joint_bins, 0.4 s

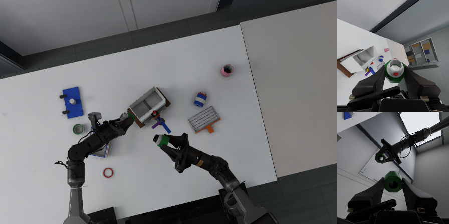R joints 24 73 -33 -35 -61 -108, 295 -63 360, 59 76 28, -70 30 65, 45. L joints -10 96 -85 -73 56 20, 413 54 337, 40 -85 -33, -30 -47 83, 45. Camera 237 -64 1499, 15 -3 -99, -22 -98 0

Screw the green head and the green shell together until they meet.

128 128 128 128 128 128 0 107 106 138 127 113 77 86
